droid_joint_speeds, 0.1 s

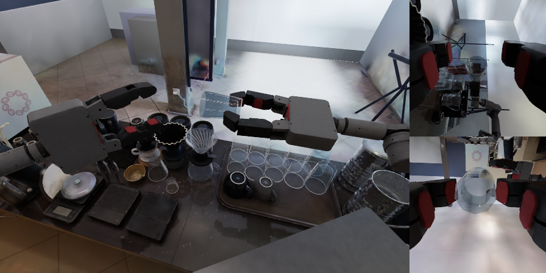R joints 23 20 98 105 56 61 9, 591 -246 356, 56 83 -2, -83 56 -3, 55. L joints -117 -100 97 -100 -65 70 -44, 668 -23 359, 35 -94 0, -1 0 100, 106. Torso joints 577. Base. Head -18 42. Camera 133 -18 702, 70 -23 -67, -31 -95 0

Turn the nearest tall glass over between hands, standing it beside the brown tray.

[-0.49, 0.78, 0.62, -0.19, 0.82, -0.04, -0.17, 0.59, 0.00, 0.04, 0.04, 0.01, -0.03, -0.07, 0.00, 0.00, 0.000, 0.000, 0.000, 0.01, 0.00, 0.00]
